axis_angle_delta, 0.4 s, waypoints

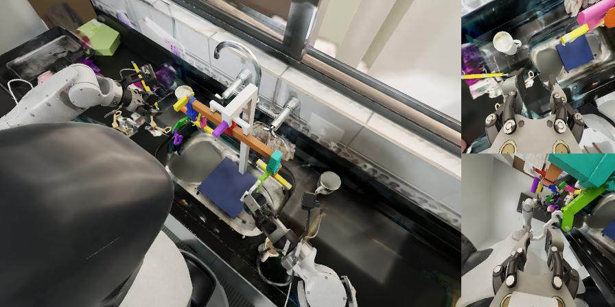R 321 -96 326, 24 97 4, 39 -6 -92, 32. L 416 368 204, 58 -28 -77, -43 -91 0, 42. Camera 149 -174 931, 35 28 -89, 62 -78 0

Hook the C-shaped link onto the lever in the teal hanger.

right position: -0.3 0.0 -0.9; rotation: 0.38 0.93 -0.05 0.1; gripper: 0.0
left position: 0.0 0.0 0.0; gripper: 4.2
